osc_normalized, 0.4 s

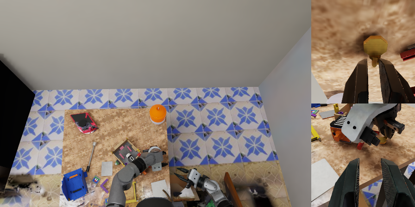R 226 -111 92, 47 84 -25, 87 -49 0, 21. L 349 1 19, 39 7 -92, -14 99 1, 10. Camera 73 13 1146, 44 -3 -90, -3 -100 2

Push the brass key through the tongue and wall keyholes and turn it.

[0.000, 0.000, 0.000, 0.000, 0.000, 0.000, 0.49, -0.271, -0.032, 0.167, -0.377, 0.385, 0.365, 1.00]
